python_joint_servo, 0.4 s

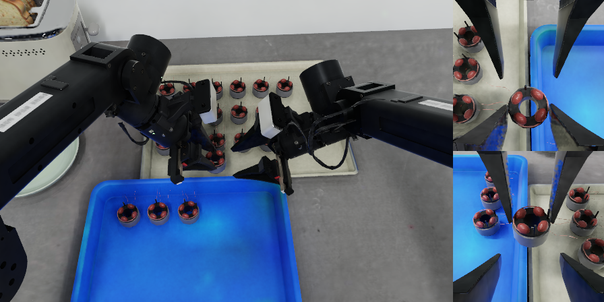R joints 15 128 94 -30 -53 -60, 436 -33 70, 2 84 -54, 100 -3 0, 50. L joints -24 135 121 -60 35 64, 439 17 84, -3 -61 -79, -100 2 2, 35. Camera 74 14 604, 58 -4 -81, -7 -100 0
right.servo_j([0.265, 2.230, 1.637, -0.516, -0.917, -1.042])
right.gripper.move(0.050)
left.servo_j([-0.413, 2.364, 2.112, -1.045, 0.605, 1.121])
left.gripper.move(0.035)

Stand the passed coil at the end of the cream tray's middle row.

right.servo_j([0.322, 2.265, 1.656, -0.441, -0.886, -0.951])
right.gripper.move(0.047)
left.servo_j([-0.413, 2.363, 2.111, -1.043, 0.605, 1.121])
left.gripper.move(0.020)
